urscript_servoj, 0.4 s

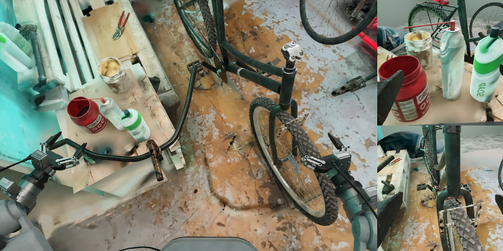R joints -101 62 72 132 40 -31 -26, 420 -331 225, 92 26 -29, 26 -96 -1, 100. L joints 83 -61 -83 -109 -27 31 63, 419 450 229, 89 -38 -26, -39 -92 2, 100. Camera 147 -9 997, 38 8 -92, 3 -100 -8
servoj([-1.7549, 1.0874, 1.2542, 2.3112, 0.6976, -0.5416, -0.4492]) # right
rq_move(0) # right
servoj([1.4530, -1.0597, -1.4568, -1.9031, -0.4632, 0.5414, 1.0987]) # left
rq_move(0) # left

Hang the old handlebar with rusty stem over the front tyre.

servoj([-1.7902, 1.1087, 1.1425, 2.3209, 0.6045, -0.4084, -0.3890]) # right
servoj([1.4697, -1.0477, -1.4686, -1.8861, -0.4363, 0.4837, 1.1134]) # left
